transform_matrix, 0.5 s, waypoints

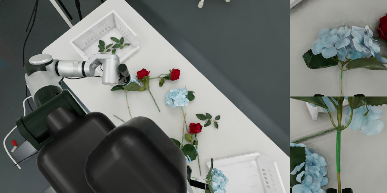R 131 -300 185, 24 -41 -88, -84 -55 2, 3. L 226 296 190, 6 6 -100, 82 -57 2, 27. Camera 153 20 1056, 13 13 -98, 72 -69 0
right matrix: 0.489 -0.838 0.242 0.131 -0.733 -0.546 -0.406 -0.300 0.472 0.021 -0.881 0.185; gripper: 0.003
left matrix: 0.566 0.822 0.063 0.226 0.820 -0.569 0.062 0.296 0.087 0.017 -0.996 0.190; gripper: 0.027

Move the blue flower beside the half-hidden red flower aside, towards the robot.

right matrix: 0.335 -0.925 0.180 0.086 -0.802 -0.380 -0.460 -0.305 0.494 0.010 -0.869 0.167; gripper: 0.000
left matrix: 0.565 0.822 0.063 0.226 0.820 -0.569 0.062 0.296 0.086 0.017 -0.996 0.190; gripper: 0.026
